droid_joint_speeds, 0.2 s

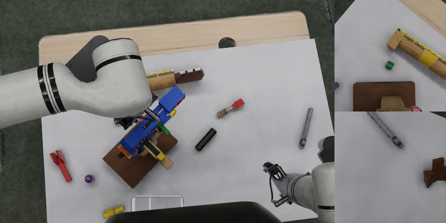R joints 22 79 -166 -126 24 75 155, 124 -240 132, 8 -4 -100, -90 -44 -6, 63. L joints -77 -93 138 86 103 86 60, 296 56 261, 3 1 -100, 64 -77 1, 22. Camera 147 14 1018, 19 -2 -98, -11 -99 0

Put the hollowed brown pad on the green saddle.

[-0.44, 0.45, -0.26, 0.21, -0.75, 0.46, -0.24, 0.00, 0.00, 0.00, 0.00, 0.00, 0.00, 0.00, 0.00, 0.64]
